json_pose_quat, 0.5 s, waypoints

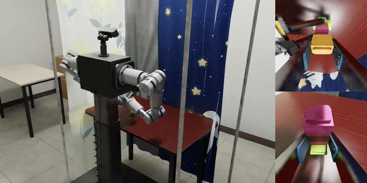R 355 66 68, 77 29 -57, 35 -94 0, 31. L 360 75 151, 12 -32 -94, 94 34 0, 31. Camera -1032 -1150 895, 72 61 -34, 64 -76 0
{"right": {"position": [0.355, 0.066, 0.068], "rotation": [0.084, -0.873, -0.159, -0.454], "gripper": 0.031}, "left": {"position": [0.360, 0.075, 0.151], "rotation": [0.142, 0.567, 0.805, -0.099], "gripper": 0.031}}

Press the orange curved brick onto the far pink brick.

{"right": {"gripper": 0.000}, "left": {"position": [0.364, 0.073, 0.130], "rotation": [0.143, 0.563, 0.808, -0.097], "gripper": 0.000}}
